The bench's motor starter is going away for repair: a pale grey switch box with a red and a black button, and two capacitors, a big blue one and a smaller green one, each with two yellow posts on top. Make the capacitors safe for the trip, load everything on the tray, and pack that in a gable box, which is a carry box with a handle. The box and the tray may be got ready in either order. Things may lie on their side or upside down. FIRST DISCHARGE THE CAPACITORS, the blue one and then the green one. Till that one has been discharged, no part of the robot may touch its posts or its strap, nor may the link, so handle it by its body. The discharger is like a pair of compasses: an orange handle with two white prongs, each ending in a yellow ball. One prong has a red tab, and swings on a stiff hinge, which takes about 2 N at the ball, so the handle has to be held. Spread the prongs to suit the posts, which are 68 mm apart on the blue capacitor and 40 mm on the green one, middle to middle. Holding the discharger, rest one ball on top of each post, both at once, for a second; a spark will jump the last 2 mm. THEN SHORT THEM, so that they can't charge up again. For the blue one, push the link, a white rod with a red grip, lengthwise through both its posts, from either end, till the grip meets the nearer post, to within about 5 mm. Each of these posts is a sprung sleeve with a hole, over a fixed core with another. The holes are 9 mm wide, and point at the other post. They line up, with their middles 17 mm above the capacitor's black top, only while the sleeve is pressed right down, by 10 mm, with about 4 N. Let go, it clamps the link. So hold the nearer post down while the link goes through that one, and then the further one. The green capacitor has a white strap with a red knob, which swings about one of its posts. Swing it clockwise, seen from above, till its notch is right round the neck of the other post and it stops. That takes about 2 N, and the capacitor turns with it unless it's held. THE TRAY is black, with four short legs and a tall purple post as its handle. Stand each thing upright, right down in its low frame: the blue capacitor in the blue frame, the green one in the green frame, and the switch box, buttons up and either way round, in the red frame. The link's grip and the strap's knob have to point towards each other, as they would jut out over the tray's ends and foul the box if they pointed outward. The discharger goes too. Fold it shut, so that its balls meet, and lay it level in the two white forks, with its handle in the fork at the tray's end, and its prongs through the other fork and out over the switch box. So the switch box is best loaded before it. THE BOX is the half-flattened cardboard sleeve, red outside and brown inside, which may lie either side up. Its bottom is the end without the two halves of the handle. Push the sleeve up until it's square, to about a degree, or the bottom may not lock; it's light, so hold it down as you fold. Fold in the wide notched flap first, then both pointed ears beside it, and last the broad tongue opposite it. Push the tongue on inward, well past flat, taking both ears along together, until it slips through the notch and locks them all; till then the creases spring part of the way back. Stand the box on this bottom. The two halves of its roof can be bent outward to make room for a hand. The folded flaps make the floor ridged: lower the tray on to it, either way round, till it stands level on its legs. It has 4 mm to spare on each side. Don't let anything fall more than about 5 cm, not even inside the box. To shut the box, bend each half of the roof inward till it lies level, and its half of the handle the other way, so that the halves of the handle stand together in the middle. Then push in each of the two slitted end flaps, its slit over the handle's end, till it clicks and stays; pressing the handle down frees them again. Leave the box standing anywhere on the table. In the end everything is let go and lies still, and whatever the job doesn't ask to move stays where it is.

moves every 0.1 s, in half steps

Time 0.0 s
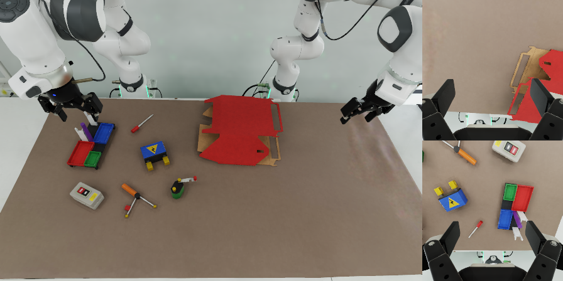C553 R408647376499600506400500497089e404589490 L618648383492599508402494482088e609590496

R494526488500486500500
R487554476498472498500
R485558472498470498500
R481574468498466498500
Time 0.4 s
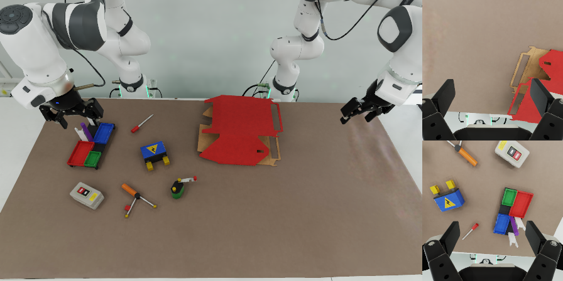C553 R407653373499600506401500486089e404590488 L618648383492599508402494482088e609590496

R477578466498462498500
R481564470496466498500
R479568468496464498500
R479570468496460498500
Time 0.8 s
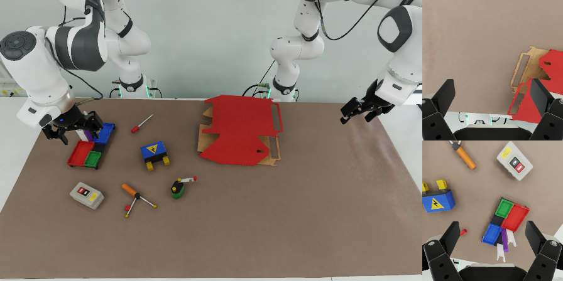C553 R405663369499600506405501469089e404591484 L618648383492599508402494482088e609590496

R481560472496466498500
R479566470496464498495
R479572466496460498495
R481562472496464498495
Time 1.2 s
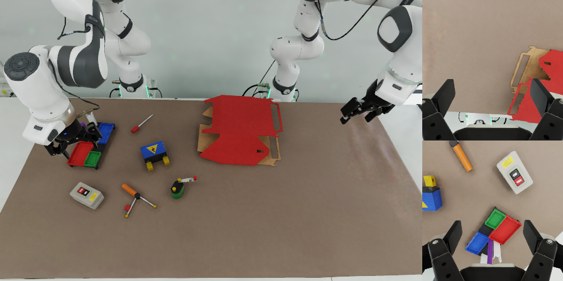C553 R402674364499600504412501452084e403593480 L618648383492599508402494482088e609590496

R481568470498464498500
R479572466496460496500
R483560470496466496500
R483566468496464496500
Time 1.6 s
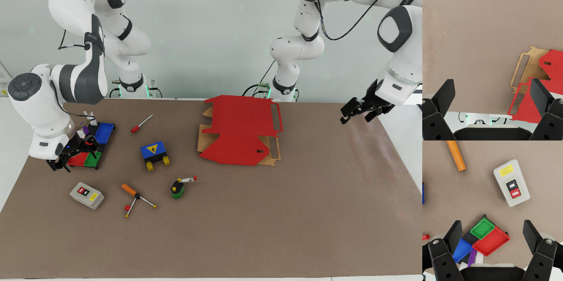C553 R399684359498600503423501436084e403595475 L618648383492599508402494482088e609590496

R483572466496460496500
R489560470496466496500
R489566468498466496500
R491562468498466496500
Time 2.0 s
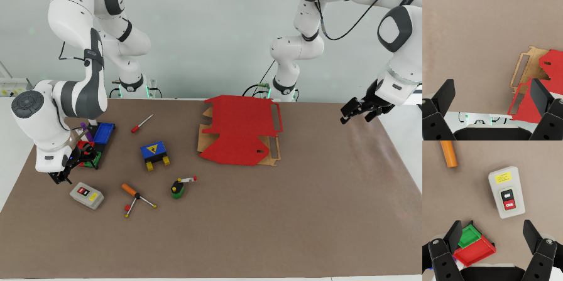C553 R397694355498600503435501424084e402598470 L618648383492599508402494482088e609590496

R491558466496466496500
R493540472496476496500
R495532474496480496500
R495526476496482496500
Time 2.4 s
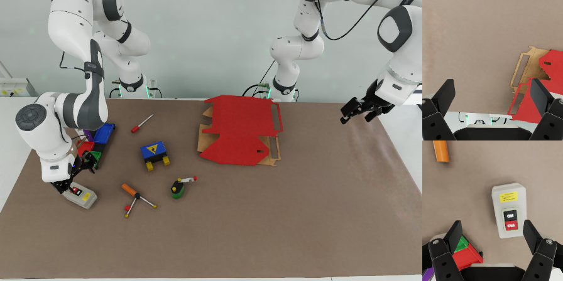C553 R395701353498600502445501417084e402601467 L618648383492599508402494482088e609590496

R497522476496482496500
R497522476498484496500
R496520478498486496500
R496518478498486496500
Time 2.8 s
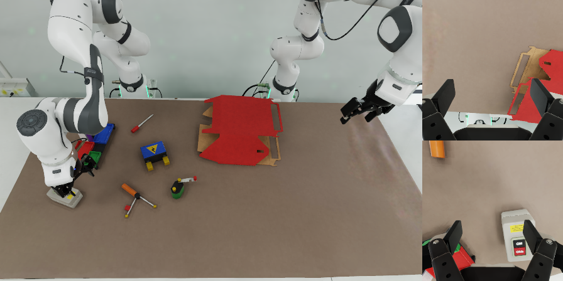C553 R395705351498600502452501412084e401602465 L618648383492599508402494482088e609590496

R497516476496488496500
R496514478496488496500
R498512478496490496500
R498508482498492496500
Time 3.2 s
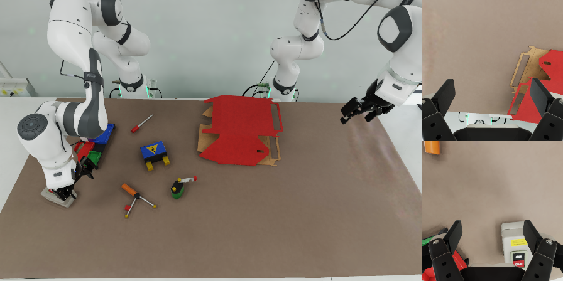C553 R394708350499600501456501410084e401603463 L618648383492599508402494482088e609590496

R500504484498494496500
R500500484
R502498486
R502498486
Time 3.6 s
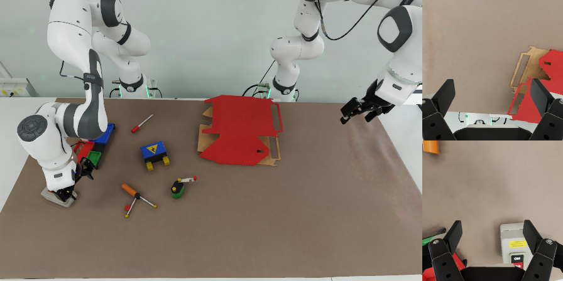C553 R394708350499600501457501410084e401604463 L618648383492599508402494482088e609590496

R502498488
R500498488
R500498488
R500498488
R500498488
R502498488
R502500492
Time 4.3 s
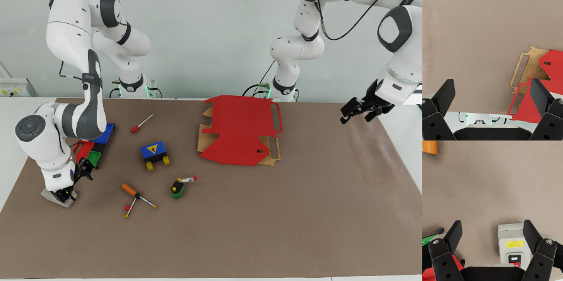C553 R394708349499600501458500409084e400604462 L618648383492599508402494482088e609590496

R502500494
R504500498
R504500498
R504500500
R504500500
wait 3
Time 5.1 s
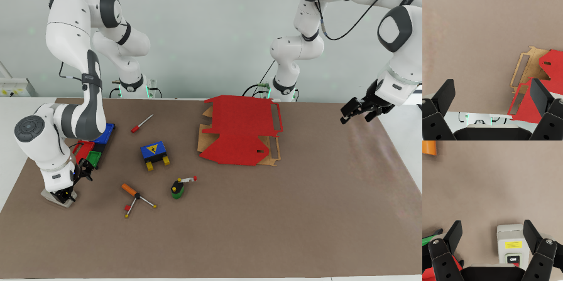C553 R394708348500600500458500409084e400604462 L618648383492599508402494482088e609590496

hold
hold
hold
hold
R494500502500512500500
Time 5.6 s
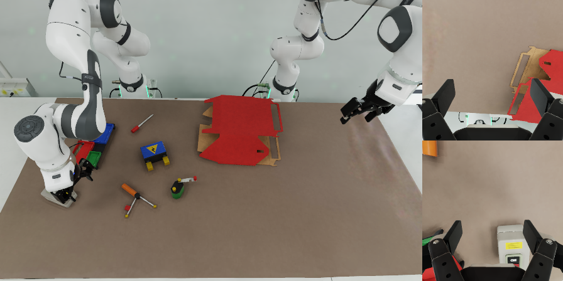C553 R394708348500600500458501409084e400604462 L618648383492599508402494482088e609590496

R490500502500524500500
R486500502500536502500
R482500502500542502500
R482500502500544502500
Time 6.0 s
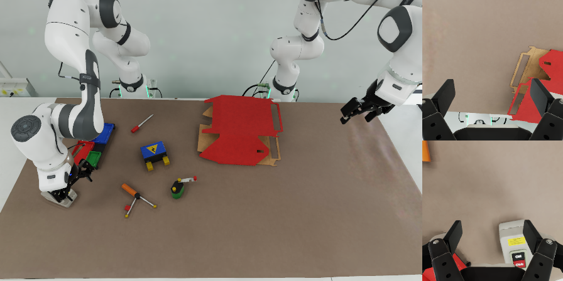C553 R392708348501600500445501416084e400604462 L618648383492599508402494482088e609590496

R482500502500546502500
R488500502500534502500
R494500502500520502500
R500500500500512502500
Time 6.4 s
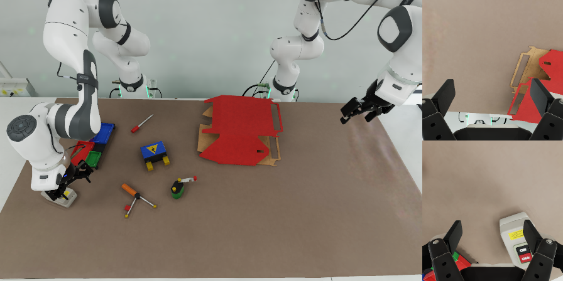C553 R390708348501600500434501425084e400604462 L618648383492599508402494482088e609590496

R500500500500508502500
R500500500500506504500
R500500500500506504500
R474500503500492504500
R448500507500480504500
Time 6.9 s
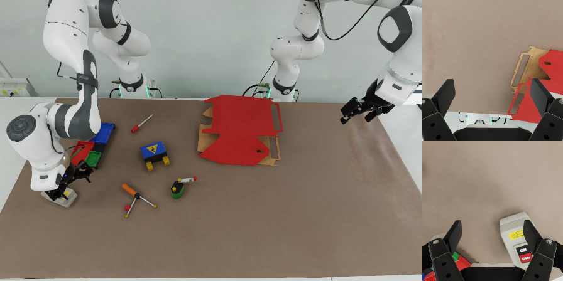C553 R390708348501600500435501424084e399604462 L618648383492599508402494482088e609590496

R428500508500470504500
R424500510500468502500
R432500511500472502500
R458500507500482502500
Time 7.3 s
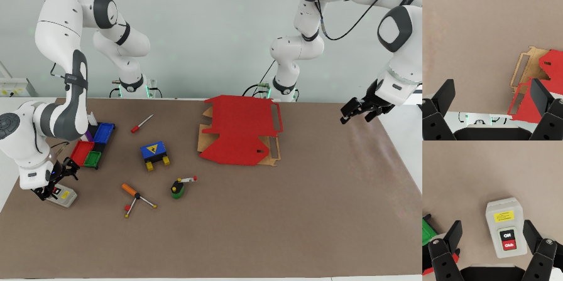C553 R379708350501600500447501415084e396604462 L618648383492599508402494482088e609590496

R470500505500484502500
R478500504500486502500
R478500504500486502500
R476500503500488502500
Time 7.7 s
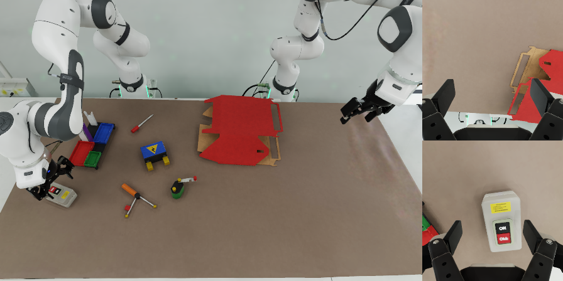C553 R375708350501600500454501411084e395604462 L618648383492599508402494482088e609590496

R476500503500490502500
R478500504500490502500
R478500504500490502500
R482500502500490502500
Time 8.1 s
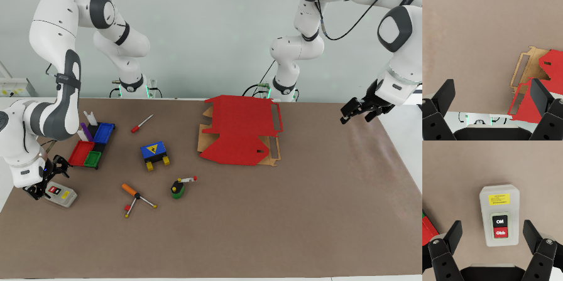C553 R372708351501600500459501409084e394604463 L618648383492599508402494482088e609590496

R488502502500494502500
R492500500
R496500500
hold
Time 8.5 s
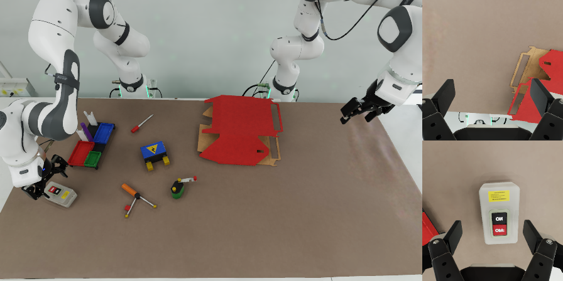C553 R371708351501600500460501408084e394604462 L618648383492599508402494482088e609590496

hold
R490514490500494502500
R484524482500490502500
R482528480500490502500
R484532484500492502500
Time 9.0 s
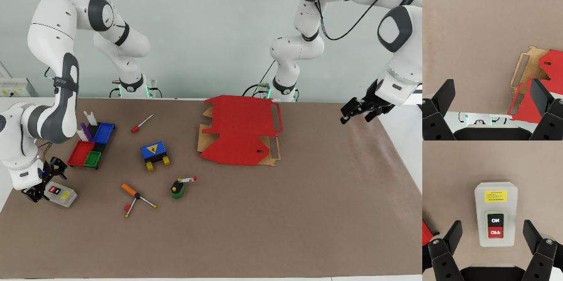C553 R370711349501600500464500407084e393606461 L618648383492599508402494482088e609590496

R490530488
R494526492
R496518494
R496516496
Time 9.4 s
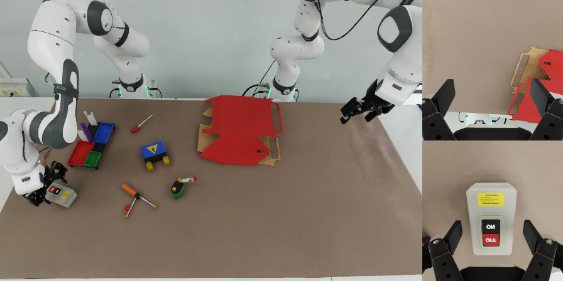C553 R369715348501600500465501406084e393608459 L618648383492599508402494482088e609590496

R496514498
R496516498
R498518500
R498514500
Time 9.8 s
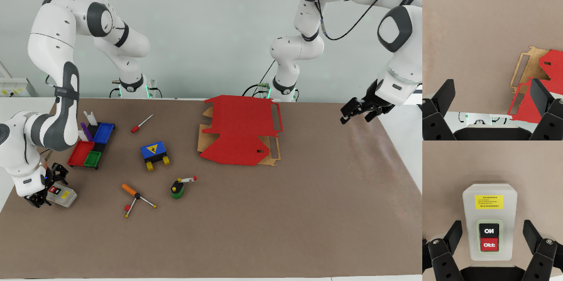C553 R369717348501600500465500406084e392609458 L618648383492599508402494482088e609590496

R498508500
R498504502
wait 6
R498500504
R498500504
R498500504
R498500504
